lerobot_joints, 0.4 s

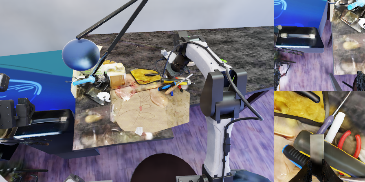R joints 5 131 117 -65 -8 -22, 484 -163 78, 15 15 -98, 46 -89 -6, 14. L joints 48 69 90 -83 23 39, 209 364 313, 58 6 -82, 5 -100 -4, 94. Camera -1 32 709, 54 -3 -84, -5 -100 0
{"right_j1.pos": 5.1, "right_j2.pos": 131.4, "right_j3.pos": 116.5, "right_j4.pos": -65.2, "right_j5.pos": -7.7, "right_j6.pos": -21.9, "right_grip.pos": 15, "left_j1.pos": 47.7, "left_j2.pos": 69.0, "left_j3.pos": 90.3, "left_j4.pos": -82.9, "left_j5.pos": 22.8, "left_j6.pos": 39.4, "left_grip.pos": 100}

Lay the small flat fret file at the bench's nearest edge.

{"right_j1.pos": 9.4, "right_j2.pos": 113.7, "right_j3.pos": 102.9, "right_j4.pos": -66.4, "right_j5.pos": -3.0, "right_j6.pos": -14.5, "right_grip.pos": 8, "left_j1.pos": 47.7, "left_j2.pos": 69.0, "left_j3.pos": 90.3, "left_j4.pos": -82.9, "left_j5.pos": 22.8, "left_j6.pos": 39.4, "left_grip.pos": 100}
